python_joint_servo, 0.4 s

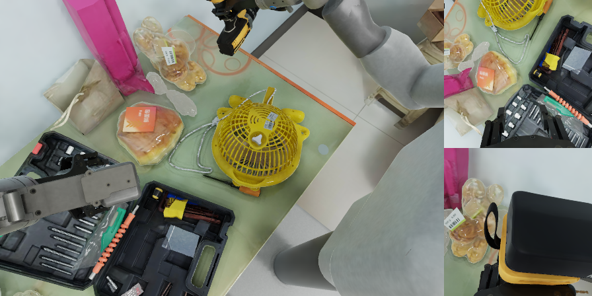R joints 20 24 -10 -109 -11 69 24, 573 -257 272, 82 1 -57, 26 -89 37, 44. L joints -124 70 123 -102 -29 -14 -68, 409 218 321, 11 -49 -86, -74 54 -40, 49. Camera 175 201 758, 27 -31 -91, -76 -65 0
right.servo_j([0.353, 0.425, -0.177, -1.903, -0.190, 1.201, 0.416])
right.gripper.move(0.044)
left.servo_j([-2.165, 1.220, 2.139, -1.785, -0.501, -0.246, -1.181])
left.gripper.move(0.049)

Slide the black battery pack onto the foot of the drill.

right.servo_j([0.500, -0.075, 0.208, -1.759, -1.327, 1.200, 1.296])
right.gripper.move(0.000)
left.gripper.move(0.050)
